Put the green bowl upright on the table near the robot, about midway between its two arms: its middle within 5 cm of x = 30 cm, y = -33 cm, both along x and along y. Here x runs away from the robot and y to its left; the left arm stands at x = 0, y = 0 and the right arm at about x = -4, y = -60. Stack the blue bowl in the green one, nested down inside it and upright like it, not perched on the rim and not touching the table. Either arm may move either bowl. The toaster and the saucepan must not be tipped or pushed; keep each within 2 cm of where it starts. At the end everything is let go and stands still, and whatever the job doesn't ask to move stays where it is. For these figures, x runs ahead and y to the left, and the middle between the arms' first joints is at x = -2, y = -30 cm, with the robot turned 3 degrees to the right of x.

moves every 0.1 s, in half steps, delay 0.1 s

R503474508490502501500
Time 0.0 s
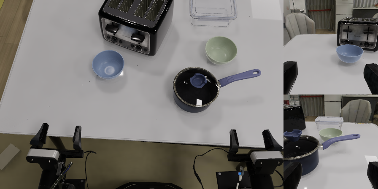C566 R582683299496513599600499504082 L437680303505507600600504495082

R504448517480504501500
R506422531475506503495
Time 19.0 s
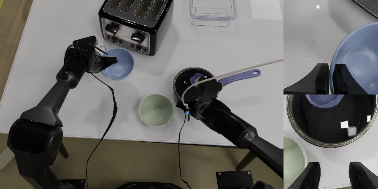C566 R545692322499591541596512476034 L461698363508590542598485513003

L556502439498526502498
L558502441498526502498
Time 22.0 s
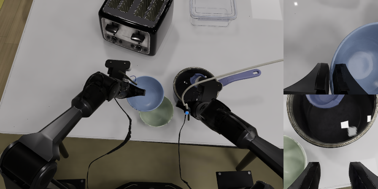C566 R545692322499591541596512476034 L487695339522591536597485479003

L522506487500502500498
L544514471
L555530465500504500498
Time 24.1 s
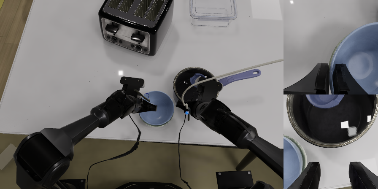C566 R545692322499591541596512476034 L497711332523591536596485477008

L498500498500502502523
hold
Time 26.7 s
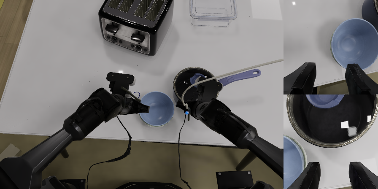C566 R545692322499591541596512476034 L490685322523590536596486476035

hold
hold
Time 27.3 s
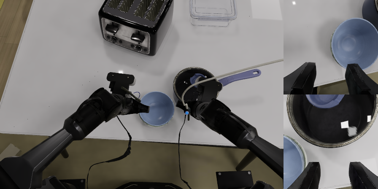C566 R545692322499591541596512476034 L490685322522591536596486476035

hold
hold
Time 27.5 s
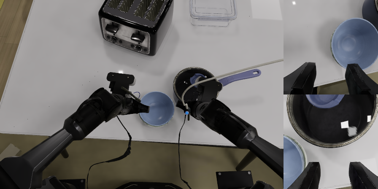C566 R545692322499591541596512476034 L490685322522591536596486476035

done
